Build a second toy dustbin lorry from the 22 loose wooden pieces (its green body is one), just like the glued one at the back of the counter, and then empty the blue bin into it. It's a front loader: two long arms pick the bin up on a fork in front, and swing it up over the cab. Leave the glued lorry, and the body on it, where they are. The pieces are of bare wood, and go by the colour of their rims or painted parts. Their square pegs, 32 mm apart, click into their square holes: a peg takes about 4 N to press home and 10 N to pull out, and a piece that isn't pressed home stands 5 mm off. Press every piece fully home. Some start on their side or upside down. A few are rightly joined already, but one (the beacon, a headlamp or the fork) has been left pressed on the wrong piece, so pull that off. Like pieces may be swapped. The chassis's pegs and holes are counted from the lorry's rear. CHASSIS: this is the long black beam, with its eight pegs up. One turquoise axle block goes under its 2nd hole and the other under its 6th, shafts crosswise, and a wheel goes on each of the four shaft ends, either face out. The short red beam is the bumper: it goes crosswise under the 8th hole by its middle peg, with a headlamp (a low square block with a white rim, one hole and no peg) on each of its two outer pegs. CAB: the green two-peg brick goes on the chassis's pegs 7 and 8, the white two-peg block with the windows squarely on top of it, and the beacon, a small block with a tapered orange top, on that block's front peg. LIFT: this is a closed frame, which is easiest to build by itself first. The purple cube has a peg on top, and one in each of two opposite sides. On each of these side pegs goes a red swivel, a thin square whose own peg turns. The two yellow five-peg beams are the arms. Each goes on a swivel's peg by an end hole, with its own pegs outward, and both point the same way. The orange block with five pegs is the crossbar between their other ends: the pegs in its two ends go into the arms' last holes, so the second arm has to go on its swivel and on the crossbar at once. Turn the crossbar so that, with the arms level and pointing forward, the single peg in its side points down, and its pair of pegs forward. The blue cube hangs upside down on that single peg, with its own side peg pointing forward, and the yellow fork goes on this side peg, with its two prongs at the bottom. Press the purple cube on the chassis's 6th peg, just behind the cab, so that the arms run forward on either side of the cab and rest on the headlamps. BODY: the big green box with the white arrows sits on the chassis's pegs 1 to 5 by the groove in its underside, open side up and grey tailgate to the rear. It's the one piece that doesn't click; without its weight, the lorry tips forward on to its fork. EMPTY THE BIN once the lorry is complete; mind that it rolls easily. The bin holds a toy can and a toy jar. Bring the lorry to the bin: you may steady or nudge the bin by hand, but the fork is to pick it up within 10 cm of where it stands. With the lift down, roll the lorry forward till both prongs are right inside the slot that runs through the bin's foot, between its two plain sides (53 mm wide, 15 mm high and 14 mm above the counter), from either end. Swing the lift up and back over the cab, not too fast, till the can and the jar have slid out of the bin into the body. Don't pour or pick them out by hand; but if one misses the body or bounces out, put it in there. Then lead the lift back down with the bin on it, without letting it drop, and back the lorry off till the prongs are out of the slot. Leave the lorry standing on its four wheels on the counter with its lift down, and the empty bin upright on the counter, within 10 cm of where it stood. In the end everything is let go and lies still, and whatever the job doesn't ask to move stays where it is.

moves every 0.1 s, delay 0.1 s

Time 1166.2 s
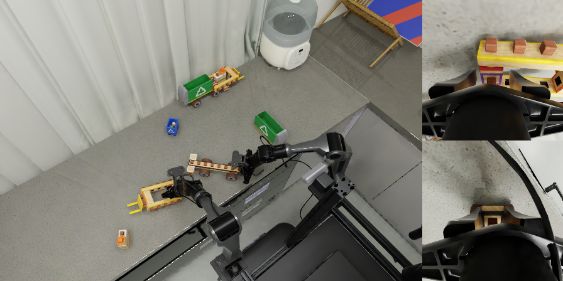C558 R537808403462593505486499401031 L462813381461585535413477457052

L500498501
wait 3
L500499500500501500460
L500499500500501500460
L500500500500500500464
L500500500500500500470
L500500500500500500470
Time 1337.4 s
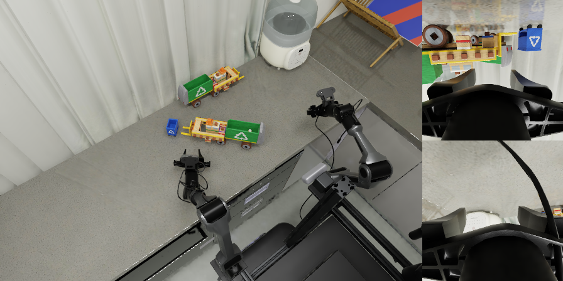C558 R628773469483574565403500475077 L481796421498519598400496499054

L486505465488487501500
L485505463488486501500
L485505461488486500500
L485506460488486500500
L484507459489485500500
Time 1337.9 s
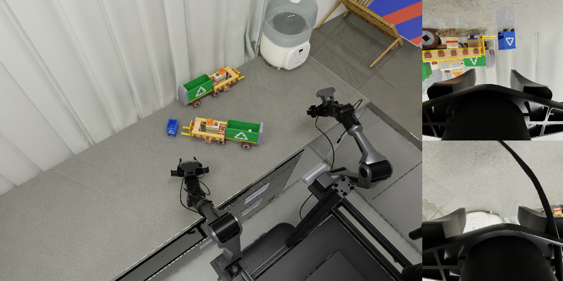C558 R628773469483574565403500475077 L476790406480528594402490482054

L484508458489485499500
L484508457488485499500
L489513471490489498500
L489513471490489497500
L488513466490488497500
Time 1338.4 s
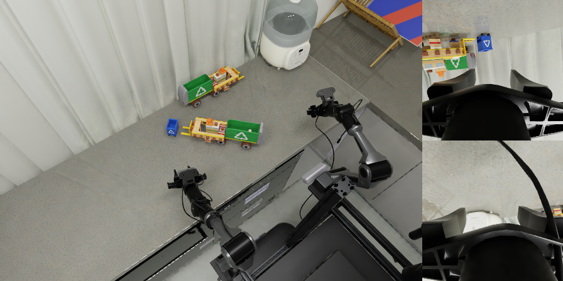C558 R628773469483574565403500475077 L471784391463533587407487465054

L486511460490486496500
L489515471491490496500
L489515471491490496500
L488514467491488495500
L486512461490486494500
